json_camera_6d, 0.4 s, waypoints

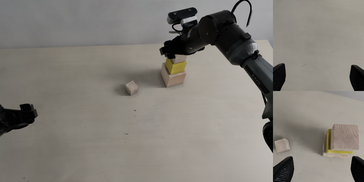R 134 -137 640, -19 3 98, 94 -29 19, 75. L -355 60 562, -16 -20 97, 97 -20 12, 86. Camera 726, 0 -53 -85
{"right": {"position": [0.134, -0.137, 0.640], "rotation": [-0.286, -0.958, -0.024, 0.939, -0.285, 0.191], "gripper": 0.075}, "left": {"position": [-0.355, 0.060, 0.562], "rotation": [-0.172, -0.959, -0.225, 0.971, -0.203, 0.123], "gripper": 0.086}}

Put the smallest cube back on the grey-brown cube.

{"right": {"position": [0.046, -0.046, 0.681], "rotation": [-0.405, -0.908, -0.110, 0.868, -0.419, 0.267], "gripper": 0.069}, "left": {"position": [-0.355, 0.061, 0.562], "rotation": [-0.177, -0.958, -0.227, 0.970, -0.208, 0.125], "gripper": 0.086}}
